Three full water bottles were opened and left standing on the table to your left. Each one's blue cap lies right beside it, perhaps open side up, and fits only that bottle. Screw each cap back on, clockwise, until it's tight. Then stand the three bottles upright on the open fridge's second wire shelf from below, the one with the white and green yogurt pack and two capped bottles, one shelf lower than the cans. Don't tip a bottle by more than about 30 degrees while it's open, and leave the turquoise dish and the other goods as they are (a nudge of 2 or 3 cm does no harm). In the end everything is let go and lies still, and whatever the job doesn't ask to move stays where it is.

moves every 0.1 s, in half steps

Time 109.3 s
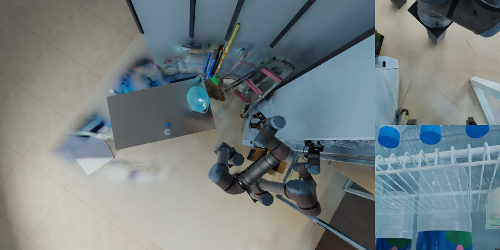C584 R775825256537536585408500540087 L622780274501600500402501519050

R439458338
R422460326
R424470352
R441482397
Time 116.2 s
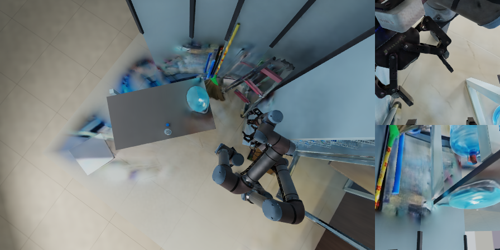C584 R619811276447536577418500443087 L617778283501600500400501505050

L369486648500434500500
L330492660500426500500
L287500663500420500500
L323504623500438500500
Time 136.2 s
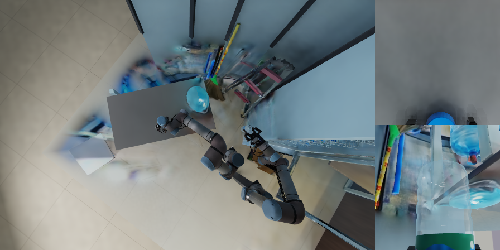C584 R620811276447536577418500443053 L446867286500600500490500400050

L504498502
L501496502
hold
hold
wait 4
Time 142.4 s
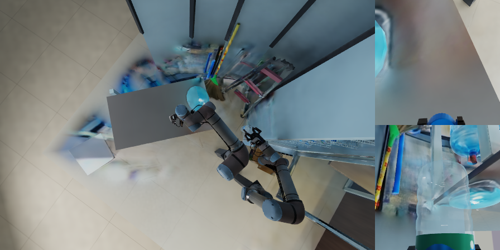C584 R620811276447536577418500443053 L490804296500600500477500403030

L707446596500548500490
L741442590500554500490
L699454569500544500490
L739448561500554500490
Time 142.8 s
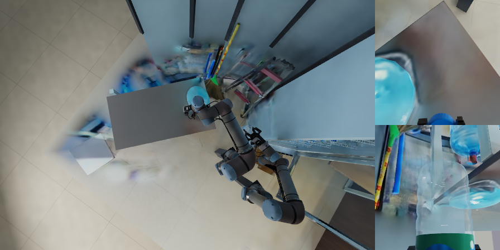C584 R620811276447536577418500443053 L516798307500600499458500409030

L771448547500562500490
L721458532500552500490
L753456515503560500490
L771456492503566500490
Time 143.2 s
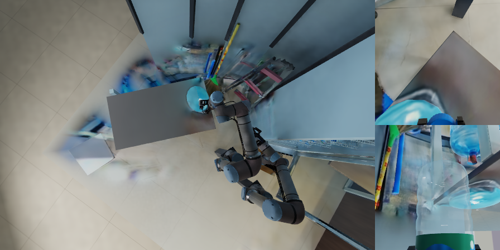C584 R620811276447536577418500443053 L545793312500600500438500422030

L719466486502554499490
L739466463500562500490
L743470439500568500490
L693478446500556500490
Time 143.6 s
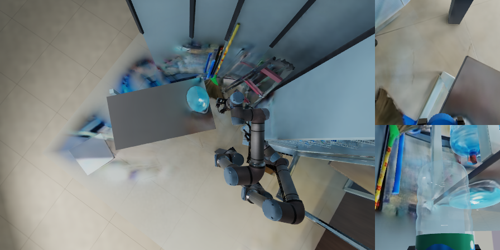C584 R620811276447536577418500443053 L574788309500600500420500440030

L700482422500562500490
L694486404500566500490
L695490383500572500490
L687496369500576500490
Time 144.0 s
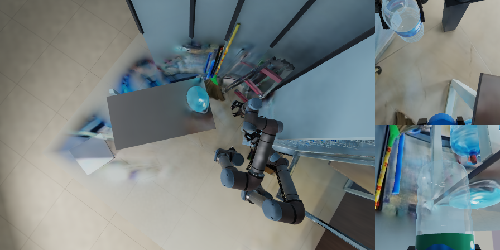C584 R620811276447536577418500443053 L598787299500600500407500464030

L665502363500574500490
L637506367500570500490
L608510377500562500490
L582512394500554500490
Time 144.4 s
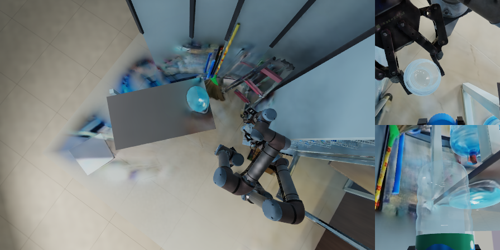C584 R620811276447536577418500443053 L616787283500600500400500492030

L560512414500544500490
L540510437502532499490
L522506460502520499490
L512502476502512499490
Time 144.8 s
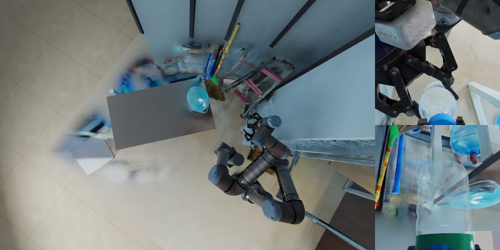C584 R620811276447536577418500443053 L622788275500600500400500507030

L506500488
L502500493
hold
hold
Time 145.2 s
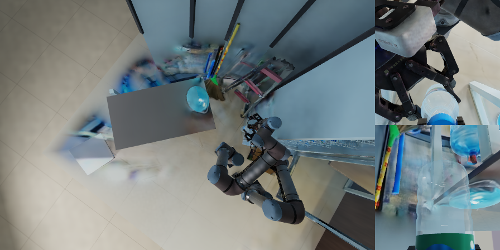C584 R620811276447536577418500443053 L622789274500600500400500509030

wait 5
L500502500
L501506502
L501508502
L500510503
L500512503
L498512501
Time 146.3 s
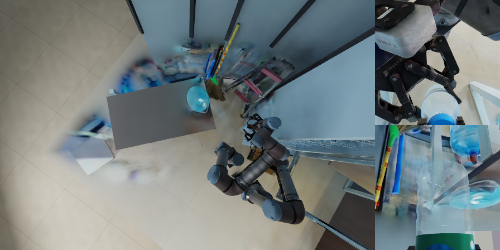C584 R620811276447536577418500443053 L622790274500600500400500510030

L498512501
L500512500
L500512500
L500514500
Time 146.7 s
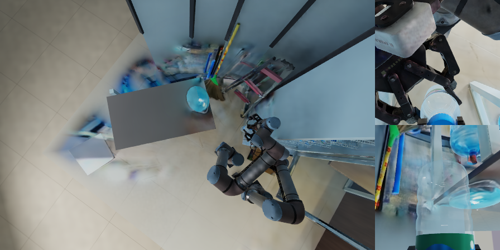C584 R620811276447536577418500443053 L622791274500600500400500510030

L500514500
L500512500
L500510500500504500490
L500508500500508500490
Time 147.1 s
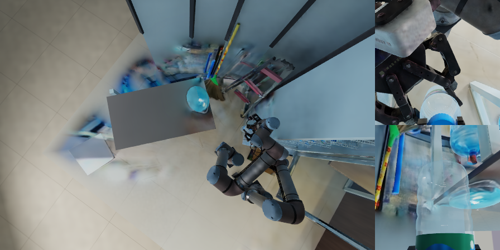C584 R620811276447536577418500443053 L622793274500600500400500510030

L500506500500510500490
L500506500500514500490
L500506500500514500490
L500506500498516501490
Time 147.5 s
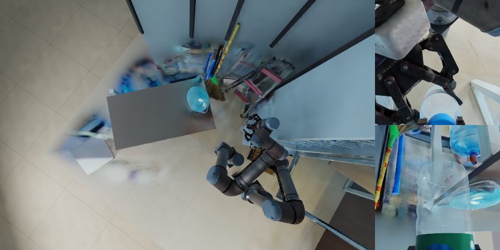C584 R620812276447536577418500443053 L622793274501600500401501515030

L500506500498536501490
L500506500498556501490
L500506500498576501490
L500506500498588501490
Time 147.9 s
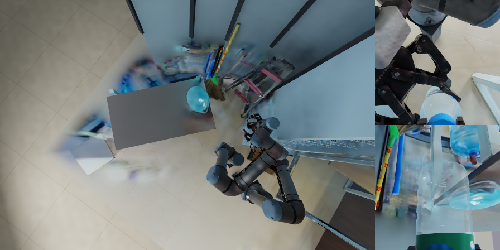C584 R620812276447536577418500443053 L622793274501600500406501535030

L500506500500594500490
L500506500500598500490
L500506500501598502490
R500496500 L497504500500600503490
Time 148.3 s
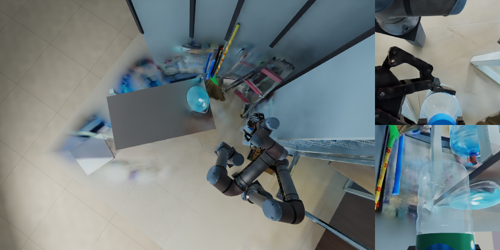C584 R620812276447536577418500443053 L622794274501600500427500569030

R500496500 L497504500500600503490
L497502500498600501490
L498502501500600500490
L498504501500600500490
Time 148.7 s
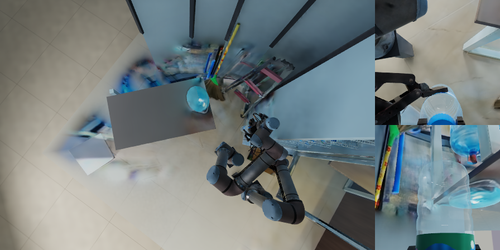C584 R620811276447535577418500443053 L622794274500600500462500592030

L498504501500598500490
L498504501500598500490
L498504501500598500490
L498504501500600500490
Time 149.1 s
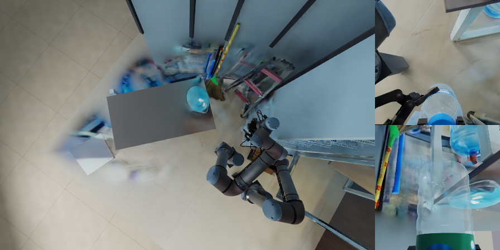C584 R620811276447536577418500443053 L622794274500600500502500600030

L498504501500600500490
L498504501500600500490
L500506500501600502490
L500506500501600502490
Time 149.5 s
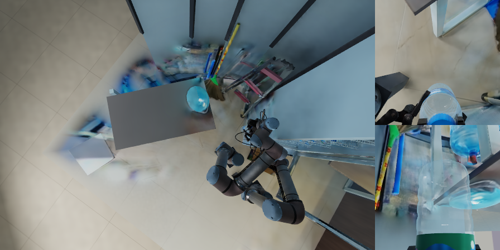C584 R620811276447536577418500443053 L623795274501600500543500590030

L500506500501600502490
L500506500500600500490
L498506501498600501490
L498504501498600501490
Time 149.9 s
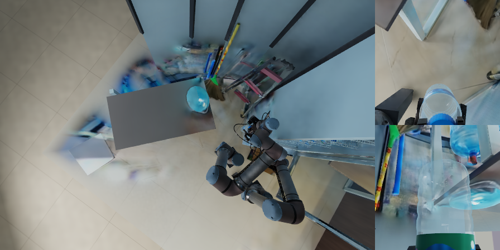C584 R620812276447536577418500443053 L623795274500600500576499565030

R497496500 L497504500498598501490
R497496500 L500500500500500500490
R497496500 L500500500500500500490
L500498500500482500490
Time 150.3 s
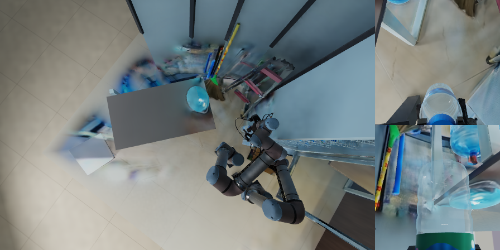C584 R620812276447536577418500443053 L623795274500600500588500547030

L500496500500484500490
L500494500500490500490
L498492501
L498492501
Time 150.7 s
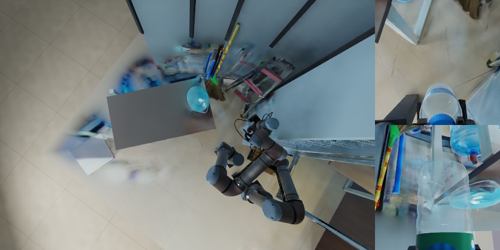C584 R620811276447536577418500443053 L622795274500600500586500552030

L500492503
L498492504
L498492504
R500504500 L500494503
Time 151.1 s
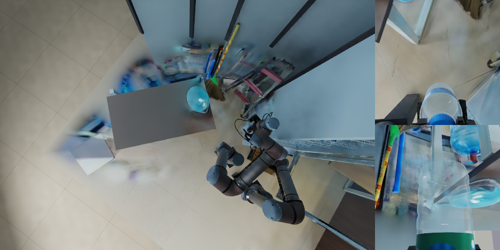C584 R620811276447535577418500443053 L622794274500600500585500552030

R500506500 L500494503
R500506500 L500496503
R500506500 L500496503
R500506500 L500496503502516499490
R502506499 L501496502502532499490
R502506499 L501496502502546499490
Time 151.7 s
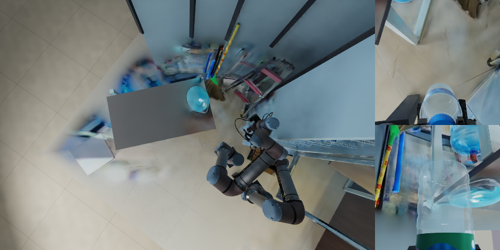C584 R620810276447535577418500443053 L622794274500600500588500547030

R502508499 L501498502502556499490
R502508499 L501498502502546499490
R502508499 L501498502500532500490
R503506500 L500498500500520500490
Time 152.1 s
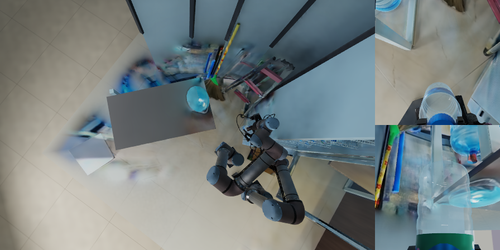C584 R620810276447535577418500443053 L622794274500600500595500530030

R503506500 L500498500500510500490
R503506500
R503506500
R503506500
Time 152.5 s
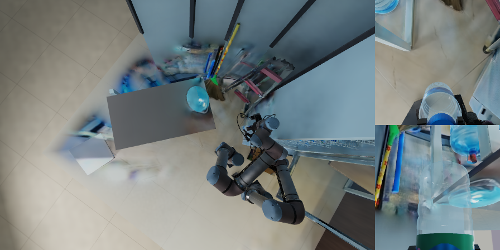C584 R620810276446535577418500443052 L622794274500600500596500526030

R503506500
R503506500 L501500502500500500520
R501506502 L501500502500498500520
R501506502 L501500502500498500520
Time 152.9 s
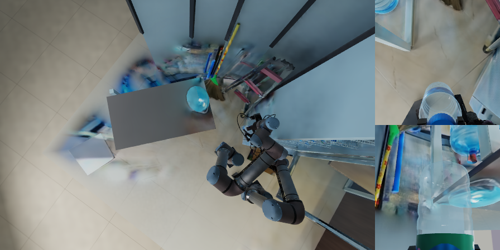C584 R620811276446535577418500443052 L622794274500600500597500526031

R501506502 L500500500502498499520
R501506502 L500452500500498500518
L499406498
L499408498
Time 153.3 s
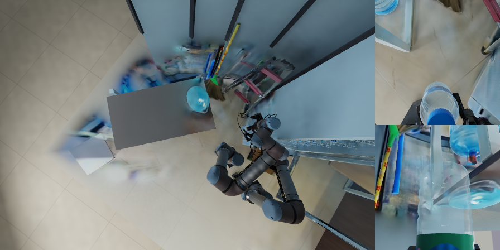C584 R620811276447536577418500443052 L622789274500600500596500527050

L499428498
L499458498
L499480498
L499492498
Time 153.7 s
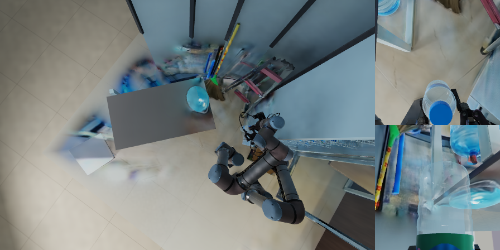C584 R620811276447536577418500443052 L622782274500600500596500527050

hold
hold
hold
hold
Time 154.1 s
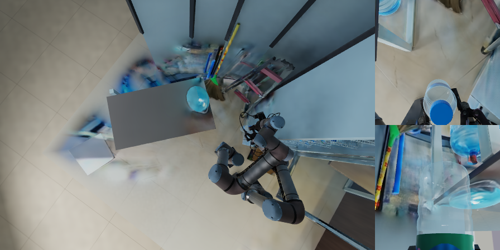C584 R620811276447536577418500443052 L622781274500600500596500527050

hold
R513496497497504500490
R547488492496518498490
R599476477492538496490
R661466457488562497490
R718458426485586497490
